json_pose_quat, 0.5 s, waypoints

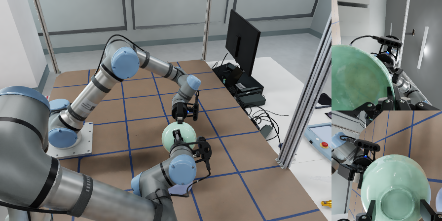R 511 9 225, 20 84 -50, 13 -53 -84, 64. L 534 102 249, -23 -93 28, 8 27 96, 3. Camera 315 -687 915, 16 79 -59, 98 -20 0
{"right": {"position": [0.511, 0.009, 0.225], "rotation": [0.486, -0.865, -0.009, -0.121], "gripper": 0.064}, "left": {"position": [0.534, 0.102, 0.249], "rotation": [0.793, 0.597, -0.068, -0.100], "gripper": 0.003}}

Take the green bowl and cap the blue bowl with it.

{"right": {"position": [0.512, 0.015, 0.221], "rotation": [0.486, -0.866, -0.009, -0.121]}, "left": {"position": [0.534, 0.102, 0.248], "rotation": [0.794, 0.596, -0.066, -0.099], "gripper": 0.000}}
